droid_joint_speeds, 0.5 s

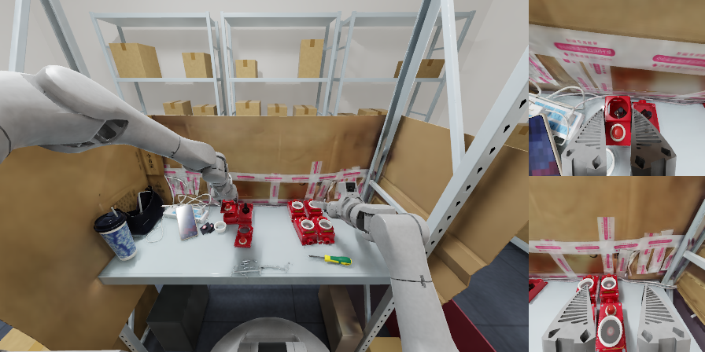R joints -71 -2 2 -130 2 -69 2, 500 -249 146, 87 0 -50, 0 -100 0, 119. L joints -38 25 144 -81 -152 6 31, 587 198 91, 57 5 -82, 7 -100 0, 60. Base. Camera -117 26 618, 88 0 -48, 0 -100 0

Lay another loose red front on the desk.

[0.00, 0.00, 0.00, 0.00, 0.00, 0.00, 0.00, 0.01, -0.35, 0.21, 0.03, -0.55, -0.02, -0.08, 0.20, 0.67, 0.000, 0.000, 0.000]
